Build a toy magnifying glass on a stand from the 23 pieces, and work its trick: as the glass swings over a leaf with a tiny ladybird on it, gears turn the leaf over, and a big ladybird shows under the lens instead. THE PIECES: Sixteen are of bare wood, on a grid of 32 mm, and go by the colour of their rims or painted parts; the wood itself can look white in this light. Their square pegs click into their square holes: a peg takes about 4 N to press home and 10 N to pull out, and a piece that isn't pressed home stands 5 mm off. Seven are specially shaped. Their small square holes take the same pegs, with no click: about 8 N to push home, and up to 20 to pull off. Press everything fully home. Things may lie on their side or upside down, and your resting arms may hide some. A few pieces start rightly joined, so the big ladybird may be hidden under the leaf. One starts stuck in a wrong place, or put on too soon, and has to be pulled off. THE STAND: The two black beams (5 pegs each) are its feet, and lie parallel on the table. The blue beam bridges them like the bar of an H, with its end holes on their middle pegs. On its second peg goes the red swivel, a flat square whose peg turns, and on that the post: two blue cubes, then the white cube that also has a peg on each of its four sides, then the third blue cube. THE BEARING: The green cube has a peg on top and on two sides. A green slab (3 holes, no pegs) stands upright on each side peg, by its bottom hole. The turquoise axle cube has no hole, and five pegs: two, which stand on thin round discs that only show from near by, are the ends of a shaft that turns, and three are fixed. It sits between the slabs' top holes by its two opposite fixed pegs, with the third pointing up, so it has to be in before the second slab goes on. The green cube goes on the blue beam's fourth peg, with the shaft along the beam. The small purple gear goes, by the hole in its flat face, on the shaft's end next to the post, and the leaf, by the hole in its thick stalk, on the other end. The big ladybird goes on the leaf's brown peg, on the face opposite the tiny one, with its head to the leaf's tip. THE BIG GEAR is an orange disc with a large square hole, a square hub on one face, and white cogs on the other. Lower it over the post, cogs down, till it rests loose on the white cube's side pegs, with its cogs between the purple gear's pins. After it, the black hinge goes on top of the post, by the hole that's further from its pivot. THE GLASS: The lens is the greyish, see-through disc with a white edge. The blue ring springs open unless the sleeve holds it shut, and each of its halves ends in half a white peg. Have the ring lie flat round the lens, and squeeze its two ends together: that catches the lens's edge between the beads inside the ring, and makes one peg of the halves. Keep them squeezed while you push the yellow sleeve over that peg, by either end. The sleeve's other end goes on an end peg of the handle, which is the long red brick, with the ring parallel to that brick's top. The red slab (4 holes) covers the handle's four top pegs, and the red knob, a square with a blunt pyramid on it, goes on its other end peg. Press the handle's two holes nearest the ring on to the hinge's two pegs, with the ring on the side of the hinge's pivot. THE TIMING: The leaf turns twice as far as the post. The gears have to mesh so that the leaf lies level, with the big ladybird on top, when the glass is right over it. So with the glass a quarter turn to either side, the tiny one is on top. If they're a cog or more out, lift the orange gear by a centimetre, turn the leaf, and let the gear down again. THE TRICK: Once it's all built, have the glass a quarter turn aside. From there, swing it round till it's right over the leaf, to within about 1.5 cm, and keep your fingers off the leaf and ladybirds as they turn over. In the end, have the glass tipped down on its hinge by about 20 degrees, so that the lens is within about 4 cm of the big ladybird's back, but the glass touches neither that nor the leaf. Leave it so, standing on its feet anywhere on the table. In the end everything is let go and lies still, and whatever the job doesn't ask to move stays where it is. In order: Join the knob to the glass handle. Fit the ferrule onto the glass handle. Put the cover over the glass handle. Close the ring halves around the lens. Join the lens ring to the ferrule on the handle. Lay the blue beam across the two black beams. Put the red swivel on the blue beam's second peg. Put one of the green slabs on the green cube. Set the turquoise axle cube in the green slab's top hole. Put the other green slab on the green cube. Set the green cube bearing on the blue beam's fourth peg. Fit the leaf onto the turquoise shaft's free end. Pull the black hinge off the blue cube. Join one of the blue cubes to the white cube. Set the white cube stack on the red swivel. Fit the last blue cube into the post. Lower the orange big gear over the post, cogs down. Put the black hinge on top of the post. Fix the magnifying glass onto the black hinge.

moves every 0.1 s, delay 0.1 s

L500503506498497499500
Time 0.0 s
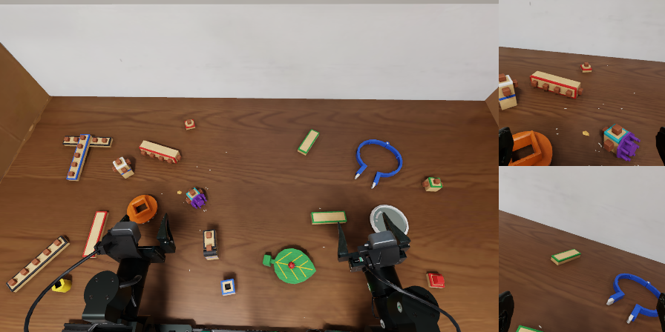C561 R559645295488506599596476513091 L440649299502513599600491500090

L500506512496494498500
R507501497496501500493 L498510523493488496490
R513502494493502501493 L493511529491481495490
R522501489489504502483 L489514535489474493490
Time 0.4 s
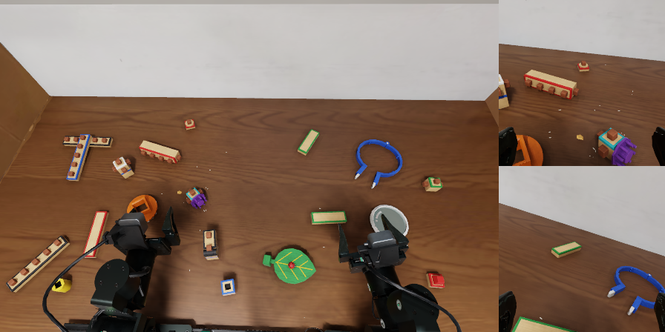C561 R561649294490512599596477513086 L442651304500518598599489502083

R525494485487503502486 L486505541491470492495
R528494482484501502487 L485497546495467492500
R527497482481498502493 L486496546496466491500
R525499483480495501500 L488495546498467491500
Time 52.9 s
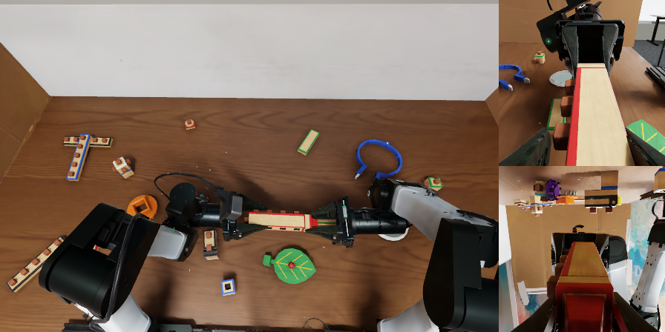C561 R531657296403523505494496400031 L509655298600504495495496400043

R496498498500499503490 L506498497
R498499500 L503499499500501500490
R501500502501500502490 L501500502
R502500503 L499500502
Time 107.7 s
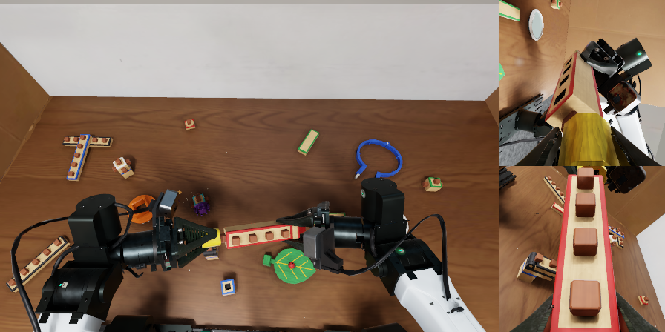C561 R513634286404524512496441581032 L484626280596519520516402514029

L491500504
L493491505508501498490
L496486503510502498490
L498486501507502498490
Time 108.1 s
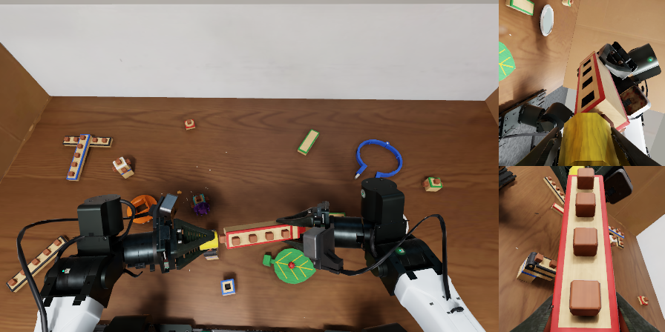C561 R513634286404524512496441581032 L482630280596520519516404521029

L499491499505501498490
L500494497504501499490
L500498496503501499490
L501501495
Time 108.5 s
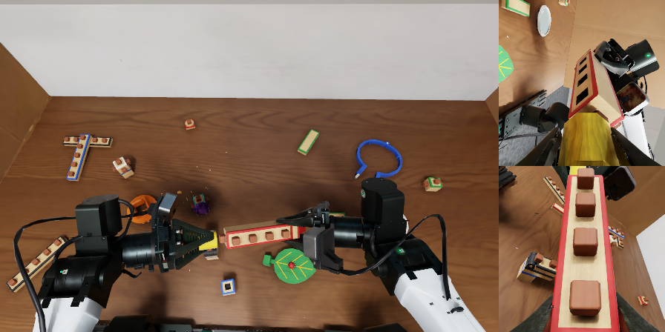C561 R513634286404524512496441581032 L482629280596520519516403517029

L502502496
L503503497
L503503498497500499490
L502504499495499499490
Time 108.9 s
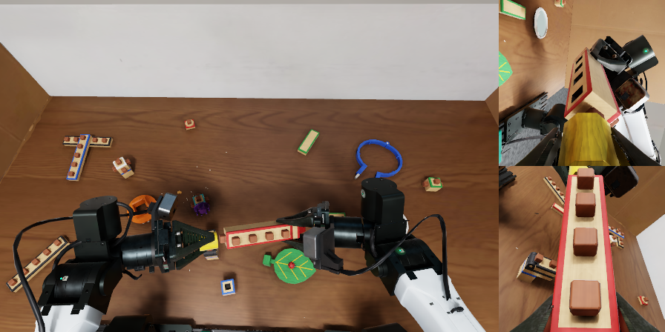C561 R513634286404524512496441581032 L482629279596518519516402512029

L501505500496499499490
L501506500496499500490
L501506500496499500490
L501506500
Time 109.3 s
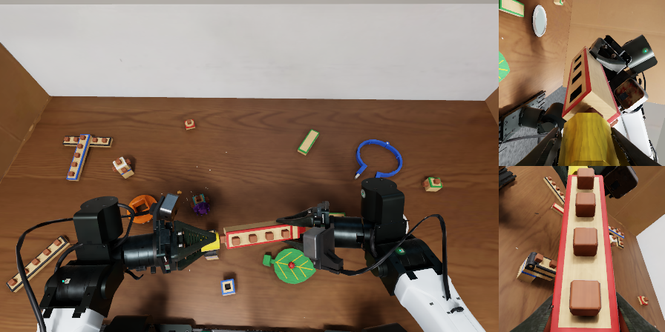C561 R513634286404524512496441581032 L483628279597518519516402513029

L501506500
L502506500
L501505500
L501505499497500500490
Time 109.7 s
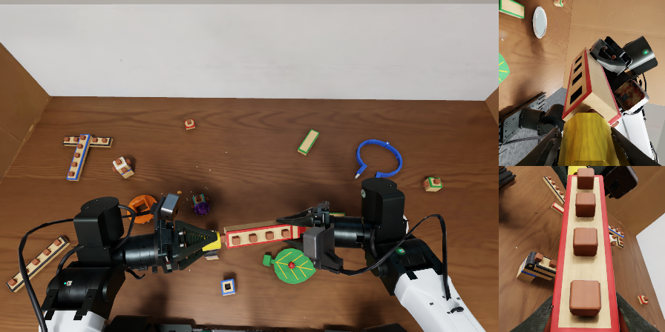C561 R513634286404524513496441581032 L483629280596518520516402513029

L501505499
L501505499
L501505499
L501505499
L501505499
L501505499
L501505499
L501504498
L501504498
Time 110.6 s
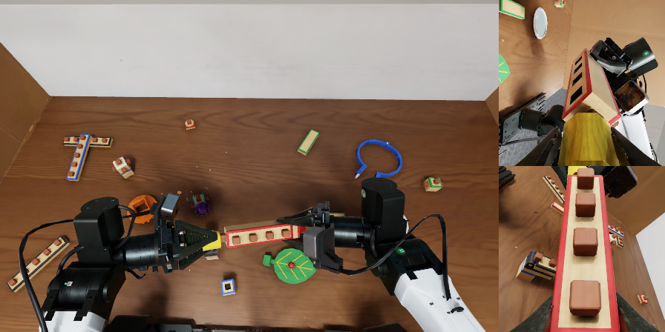C561 R513634286404524513496441581032 L483629280596518520516402513029

L501504498
L501504498
L495496497500501499490
L489488496502501499490
L488484498504502498490
L490478505512503498490
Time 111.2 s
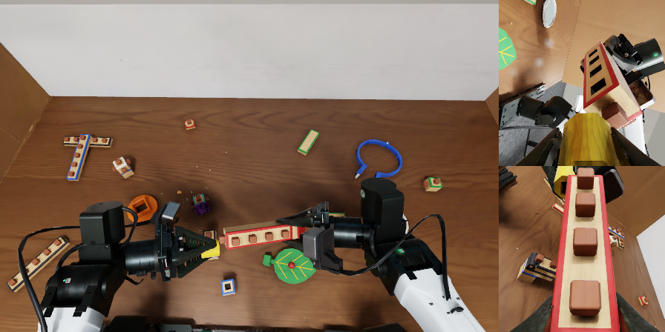C561 R512634286404524512495441581032 L482632277596521517516405527029

R501501502 L494479505515503498490
R501501502 L496480506516502498490
R502502502 L497481505514501498490
R502502502 L497481505510500498490
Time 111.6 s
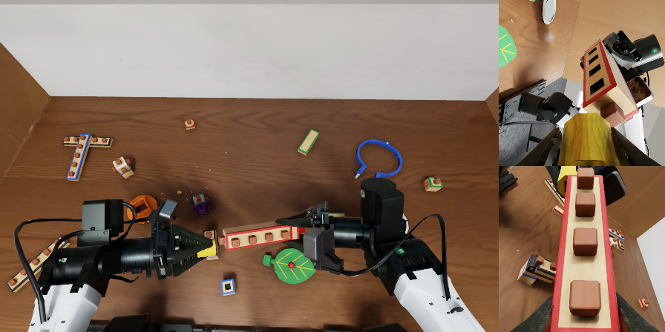C561 R512634285403523511495441580032 L481631277597520515516404523029

R501502502 L497482505508499498490
R501502502 L497482506507499498490
R501502502 L497483505507499498490
R502502501 L497483505507499498490
R502502501 L497483505507499498490
R501502501 L497482505507499498490
R501502501 L497483505507499498490
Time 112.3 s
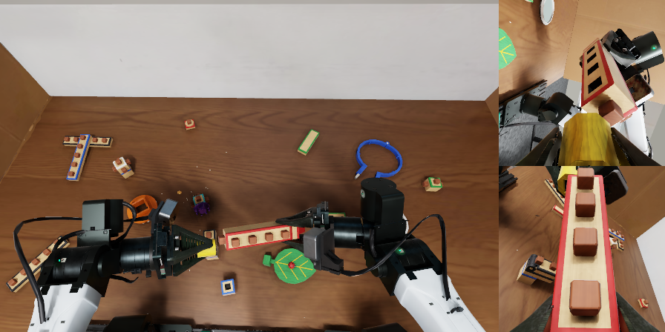C561 R512634285403523511495441580032 L481631277597520515516404521029

R502502501 L497486504506499498490
R502502502 L498488504505499498490
R501502501 L498488503505499498490
R501502501 L498489502504500498490
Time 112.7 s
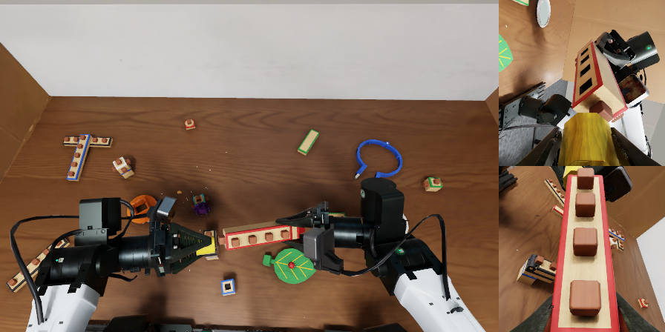C561 R512634285403523511495441580032 L481629278597519516516403518029

R502502501 L498490502
R502502502 L498490503503499499490
R502502502 L498489504504499499490
R501502501 L498489503504499499490
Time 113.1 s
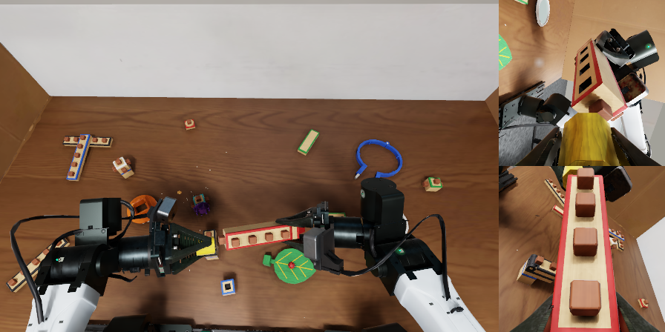C561 R512634285403523511495441580032 L481629277597518515515403519029

R501502501 L498490503503499499490
R501502501 L498490503503499499490
R502502501 L498490503503499499490
R502502501 L498490503503499499490
R501502501 L498490503503499499490
R501502501 L498491503503499499490
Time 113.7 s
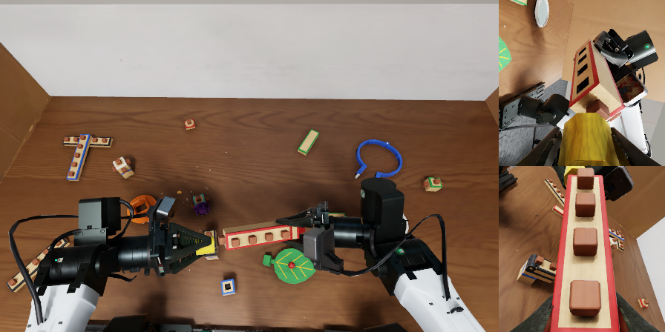C561 R512634285403523511495441580032 L481628278597518516515403518029

R502502501 L499494501
R502502501 L499496500
R501502501 L500497500
R501502501 L500498501
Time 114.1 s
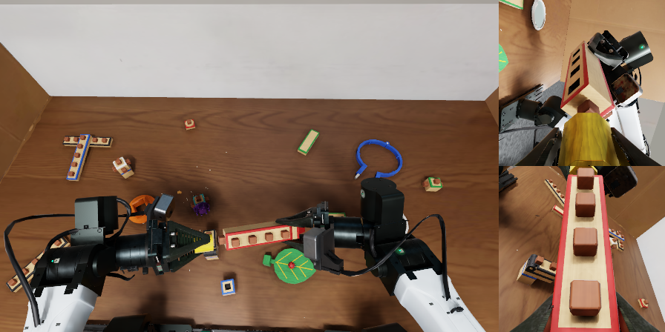C561 R512634285403523511495441580032 L480627278597517517515402516029

R502502501
R501502501
R501502501
R502502501 L500497498
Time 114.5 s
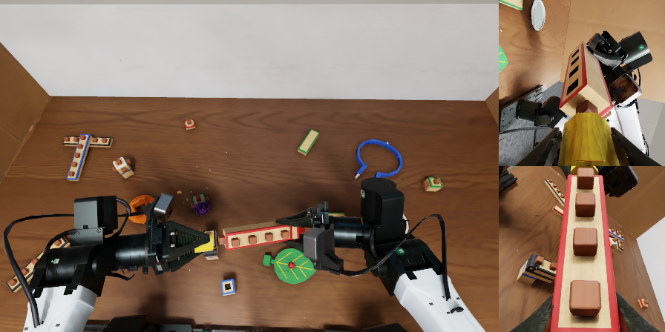C561 R512634285403523511495441580032 L480627278597517517515402516029

R502502501 L500496496502500499490
R501502501 L500496496
R501502501 L500497498501499500490
R502502501 L501500500
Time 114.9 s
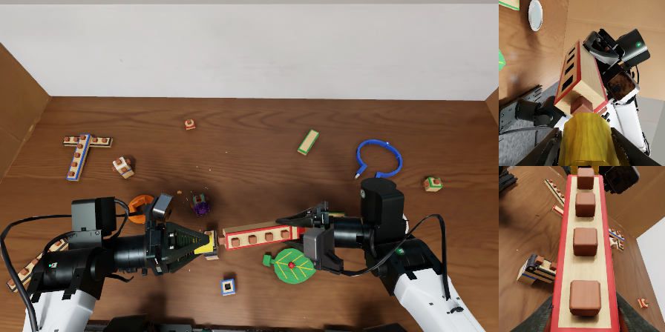C561 R512634285403523511495441580032 L480626278597516517514402513029

R502502501 L503502500
R501502502 L504505499496500500490
R501502501 L504511498492499500490
R502502501 L503515499491499500490
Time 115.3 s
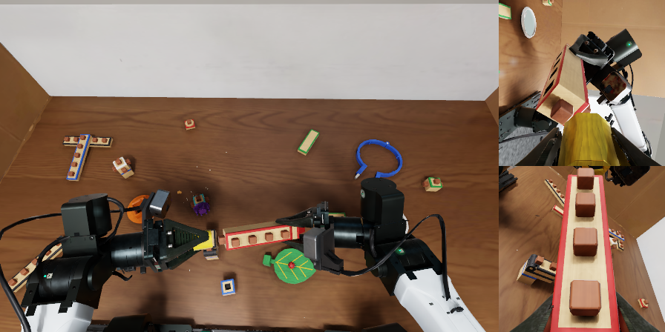C561 R512634285403523511495441580032 L481622279597514519513401507029

R502502501 L503515498491499501490
R501502501 L502515498492499501490
R501502501 L501515499493499502490
R502502501 L501515500494499502490
